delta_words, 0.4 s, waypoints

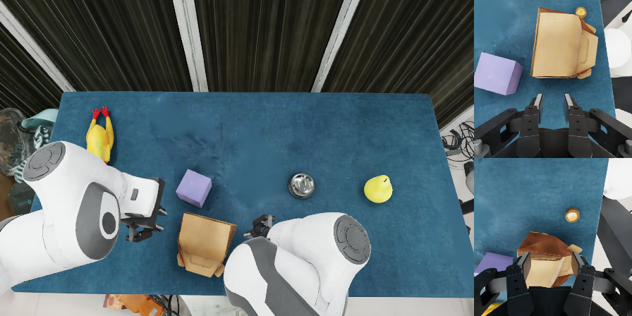R 24 754 88, -42 91 6, -12 2 -99, 52. L -185 728 151, 27 96 -5, -14 -2 -99, 27. Camera 890, 0 92 38, 100 0 0

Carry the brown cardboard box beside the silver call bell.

R left 7 down 2 away 12 cw 9 tipleft 2 close 1 L right 4 down 28 away 5 tipaway 1 tipright 1 open 1
